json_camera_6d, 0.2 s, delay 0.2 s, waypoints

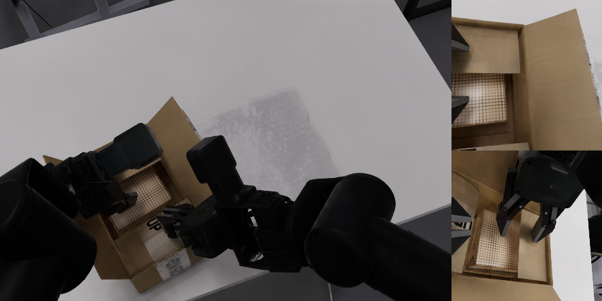R -84 103 836, -70 2 72, 61 -50 62, 9. L -168 50 889, 20 2 98, 49 86 -12, 51. Camera 926, 0 -43 -90
{"right": {"position": [-0.084, 0.103, 0.836], "rotation": [-0.370, -0.868, -0.331, 0.613, -0.496, 0.615], "gripper": 0.009}, "left": {"position": [-0.168, 0.050, 0.889], "rotation": [0.846, -0.508, -0.161, 0.495, 0.861, -0.117], "gripper": 0.051}}

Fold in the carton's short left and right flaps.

{"right": {"position": [-0.082, 0.104, 0.842], "rotation": [-0.376, -0.866, -0.331, 0.614, -0.500, 0.611], "gripper": 0.008}, "left": {"position": [-0.167, 0.054, 0.895], "rotation": [0.846, -0.512, -0.150, 0.500, 0.859, -0.111], "gripper": 0.050}}
